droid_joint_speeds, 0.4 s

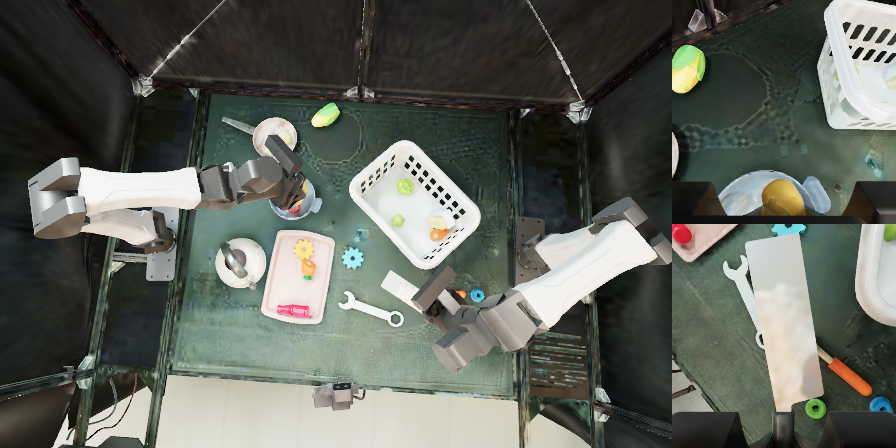R joints 41 89 77 -68 14 78, -183 -216 152, 8 28 -96, 74 -66 -13, 15. L joints 15 80 43 -6 -10 -24, 121 123 90, 38 -63 -67, -74 -65 19, 31. Camera -155 15 1030, 21 1 -98, 4 -100 0

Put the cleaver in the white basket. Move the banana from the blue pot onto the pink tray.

[-0.90, -0.24, 0.02, -0.12, -0.11, -0.72, 1.00, -0.45, 0.30, 0.87, -1.34, 0.06, -0.69, 0.82]
